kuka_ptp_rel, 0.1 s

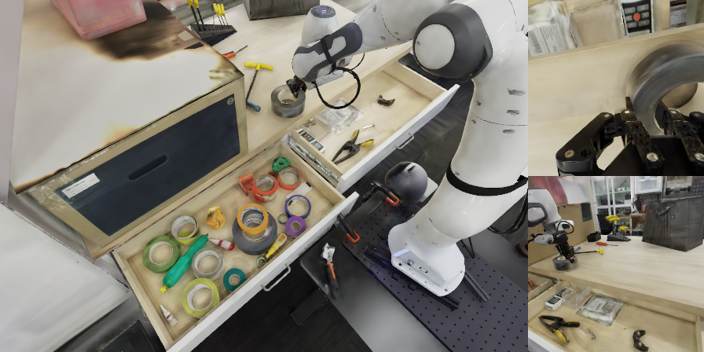R joints -7 22 -4 -116 0 148 0, 635 -117 52, 17 -5 -98, 19 98 -2, 31. Camera 72 540 800, 41 -35 -84, -65 -76 0

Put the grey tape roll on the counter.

PTP_REL {A1 -0.10, A2 -0.02, A3 0.11, A4 0.02, A5 -0.07, A6 -0.02, A7 0.05}
GRIP(0.0)
